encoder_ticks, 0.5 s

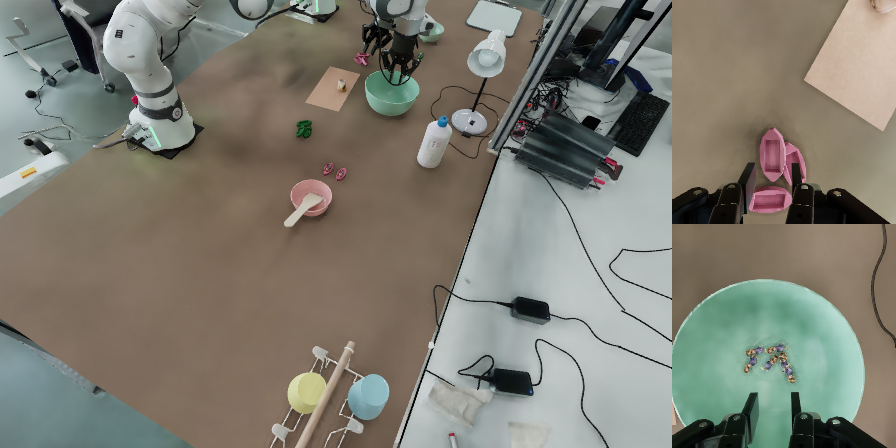R joints 34 53 14 -61 -12 113 -45, 576 -3 137, 1 1 -100, 100 6 1, 31. L joints -17 16 -13 -138 -24 145 43, 371 252 54, -25 -21 -94, -74 -58 33, 33. Camera 861 -1142 883, -21 53 -82, 89 45 6
2437,2648,2204,1356,1913,3337,1531,31,1854,2231,1894,474,1773,3693,2538,33

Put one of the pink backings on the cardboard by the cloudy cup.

2365,2661,2245,1245,1922,3496,1361,31,1869,2286,1887,494,1714,3709,2594,32
